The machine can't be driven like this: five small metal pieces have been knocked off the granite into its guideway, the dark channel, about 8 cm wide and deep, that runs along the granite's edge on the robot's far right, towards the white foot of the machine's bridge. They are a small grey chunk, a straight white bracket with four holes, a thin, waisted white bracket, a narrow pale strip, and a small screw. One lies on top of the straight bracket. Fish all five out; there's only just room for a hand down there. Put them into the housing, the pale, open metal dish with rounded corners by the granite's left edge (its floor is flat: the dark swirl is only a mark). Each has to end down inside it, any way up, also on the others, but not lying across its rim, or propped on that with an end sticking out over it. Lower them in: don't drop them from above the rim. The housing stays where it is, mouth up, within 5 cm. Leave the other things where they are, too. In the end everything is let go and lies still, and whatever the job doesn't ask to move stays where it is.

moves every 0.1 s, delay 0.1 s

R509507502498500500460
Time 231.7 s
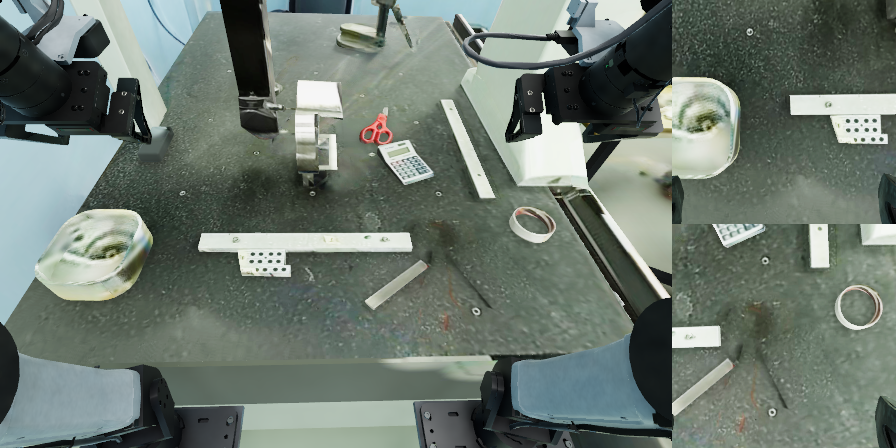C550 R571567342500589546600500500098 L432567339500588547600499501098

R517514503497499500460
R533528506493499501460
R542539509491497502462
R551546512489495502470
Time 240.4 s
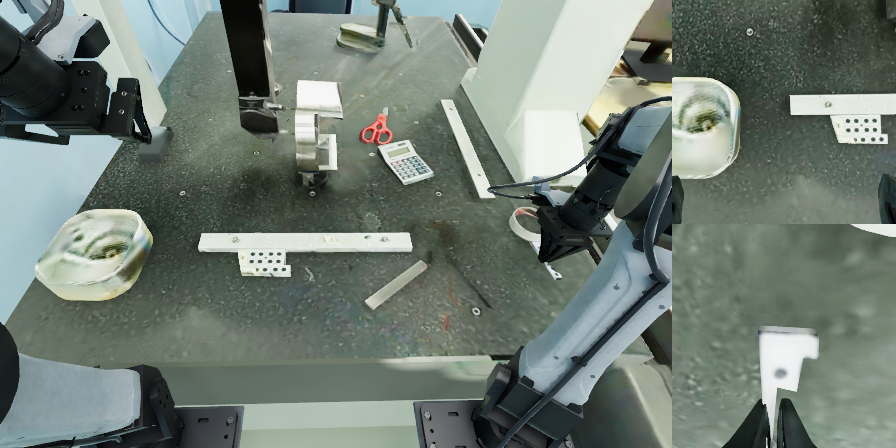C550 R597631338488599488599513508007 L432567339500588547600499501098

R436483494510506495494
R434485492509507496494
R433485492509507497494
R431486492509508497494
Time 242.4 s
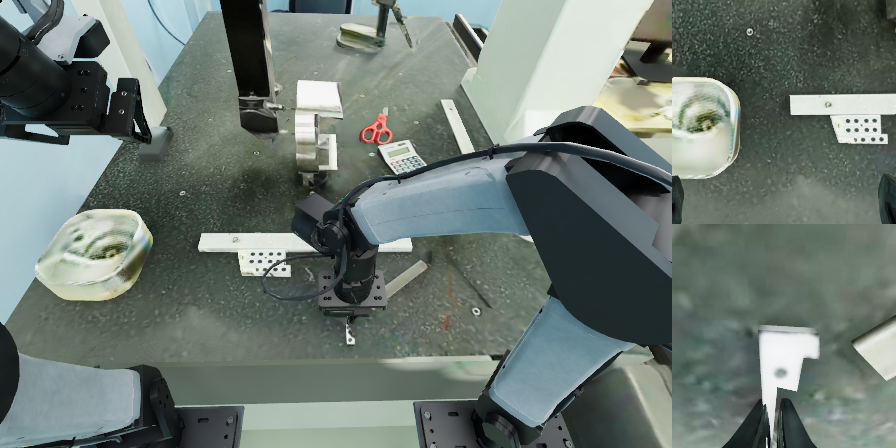C550 R509642313498600493600503503007 L432567339500588547600499501098

R493493513506501504494
R494493512506501503494
R494493512505501503494
R495493510505501503494
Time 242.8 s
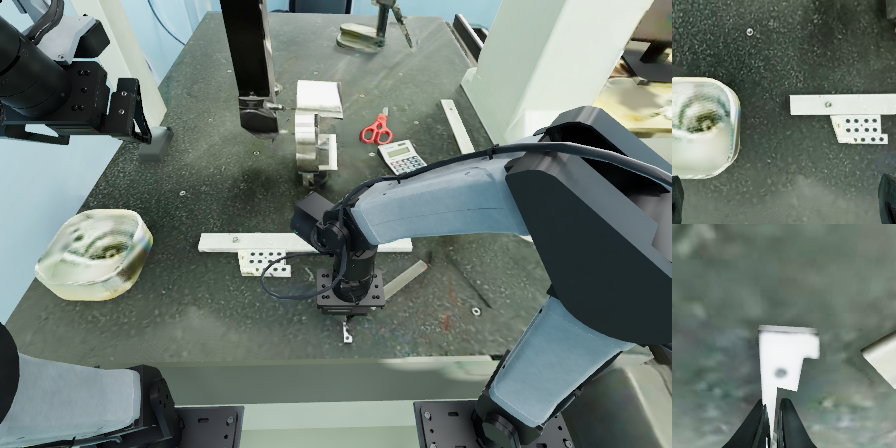C550 R508642314496600494600504502007 L432567339500588547600499501098

R497493509504501502494
R497493508504500502494
R498493506503500502494
R497493505503500502494
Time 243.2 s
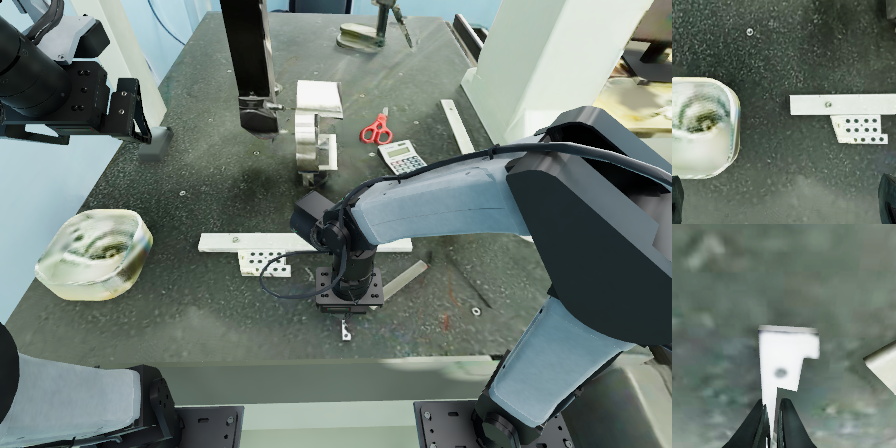C550 R508642315495600496600505502007 L432567339500588547600499501098

R497495504
R498497502
hold
hold
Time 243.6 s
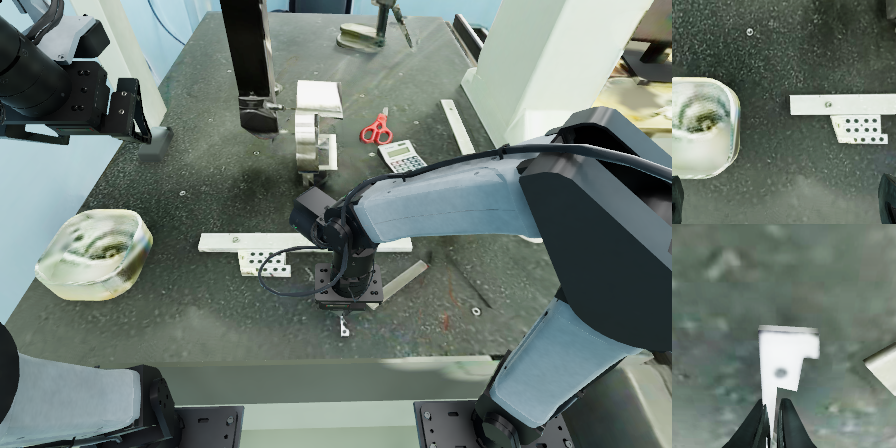C550 R507640316494600498600506502007 L432567339500588547600499501098

hold
R500502500
R500504500
R500506500
R501507499
R502507498
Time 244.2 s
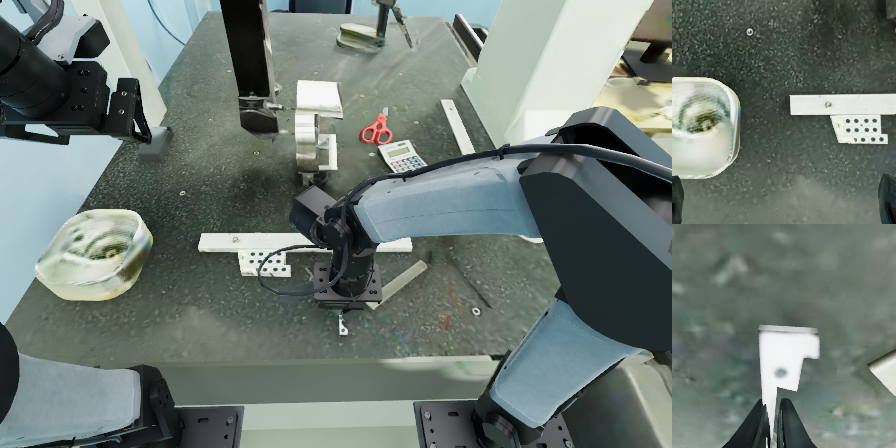C550 R507640317493600499600507502007 L432567339500588547600499501098

R503508497
R504508496498500498514
R505508496498500498511
R505508495497500497509
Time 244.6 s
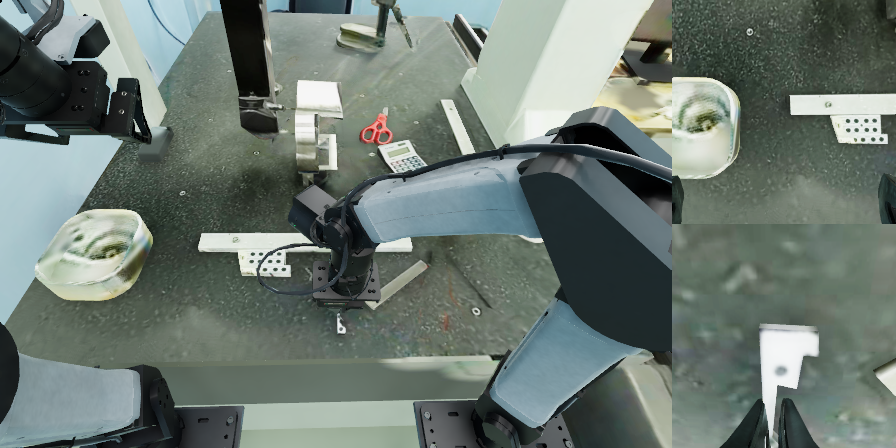C550 R506640318492600500600508503014 L432567339500588547600499501098

R505508495497500497500
R505508495497500497500
R505507495498500498500
R505494496
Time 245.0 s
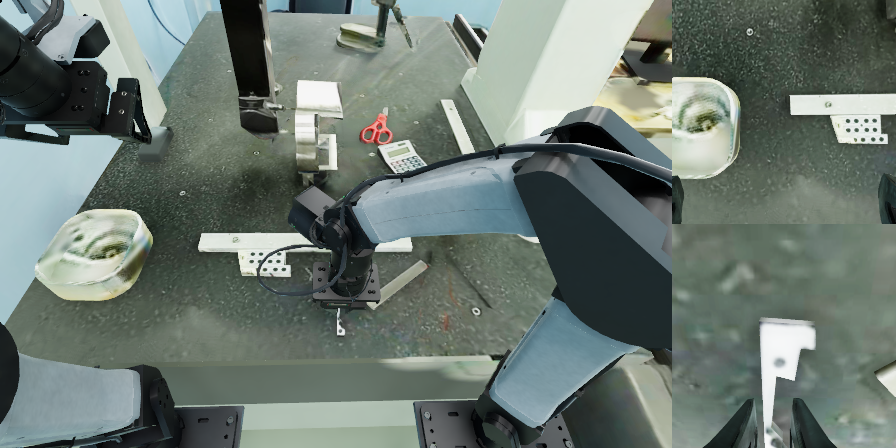C550 R506641317493600500600507503018 L432567339500588547600499501098

R504481497
R512465503
R519451510
R539453520503500501507
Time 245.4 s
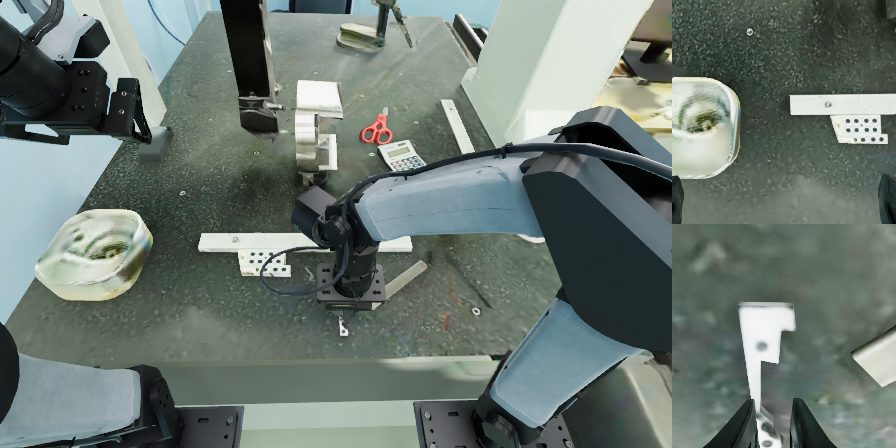C550 R509638317495600497600505501018 L432567339500588547600499501098

R557462523503499500507
R572478523502497498505 L505504499499500500460
R576487523502495498500 L510508497498500500460
R575494521502493498500 L519515494496500500460
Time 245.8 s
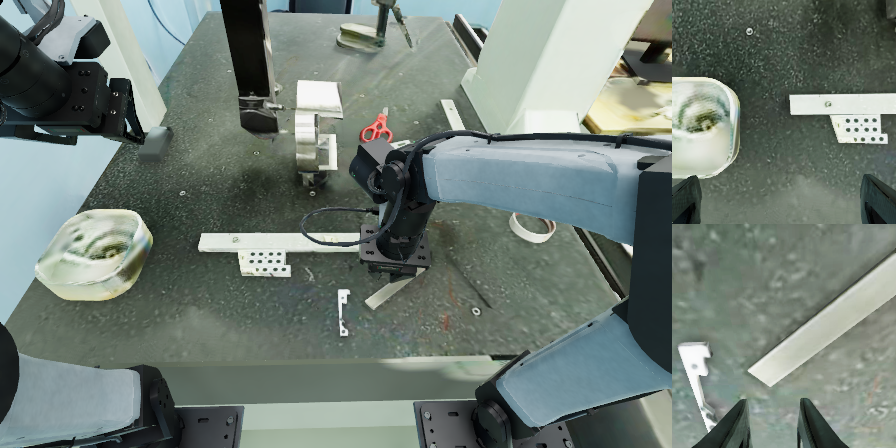C550 R527627327493600502600507494025 L432568339501589546600499500070

R572496522503491499500 L525518492496499500465
R570495525504490499500 L531521490496497501474
R569495527505489500500 L534524489495496501491
R568494531505489500500 L536528489495495501500
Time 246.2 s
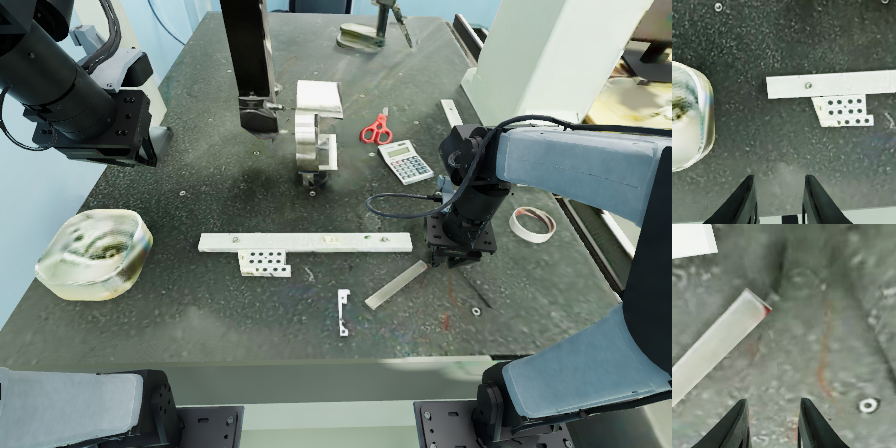C550 R553627333495600503599505490025 L443576336503592539600498496025

R567494536506489500500 L536530489494493501500
R567493539508490500500 L537532489494492501500
R567493539508490500500 L538531490494492501500
R567493539508491501500 L538531490494492501500
